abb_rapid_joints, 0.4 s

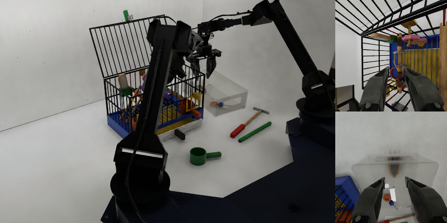R joints -3 49 -29 -2 72 6, 542 -312 71, -2 -2 -100, -12 -99 2, 44. L joints -48 45 -29 41 90 -50, 428 12 167, 36 60 -72, 4 -78 -63, 28. Camera -485 553 668, 72 -48 -50, -56 -83 0
T_ROB_R: MoveAbsJ [-2.6,49.0,-29.4,-2.0,71.8,6.1], vmax, fine, tool0;
T_ROB_R: g_MoveTo 43.7;
T_ROB_L: MoveAbsJ [-48.4,45.3,-28.6,41.4,90.2,-50.1], vmax, fine, tool0;
T_ROB_L: g_MoveTo 28.3;

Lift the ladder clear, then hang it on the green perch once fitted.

T_ROB_R: g_MoveTo 44.5;
T_ROB_L: MoveAbsJ [-47.3,46.4,-26.1,41.7,88.1,-50.9], vmax, fine, tool0;
T_ROB_L: g_MoveTo 27.1;
